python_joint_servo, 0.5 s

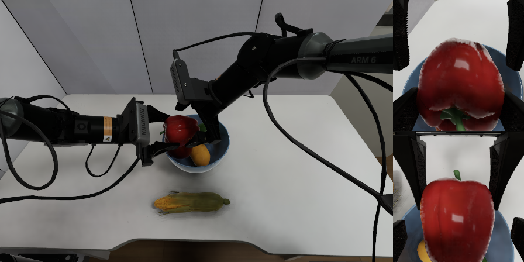R joints 31 105 -75 42 47 -103, 303 20 191, 3 63 -78, 92 28 26, 99. L joints -18 97 -35 71 -47 -19, 297 57 172, 35 -82 -44, -93 -27 -24, 71. Camera -1 -20 523, 65 3 -76, 2 -100 -2
right.servo_j([0.548, 1.840, -1.311, 0.735, 0.821, -1.806])
right.gripper.move(0.099)
left.servo_j([-0.314, 1.684, -0.609, 1.235, -0.826, -0.340])
left.gripper.move(0.071)

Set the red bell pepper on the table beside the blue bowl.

right.servo_j([0.460, 1.763, -1.305, 0.692, 0.931, -1.811])
right.gripper.move(0.100)
left.servo_j([-0.181, 1.576, -0.528, 1.315, -0.885, -0.364])
left.gripper.move(0.030)
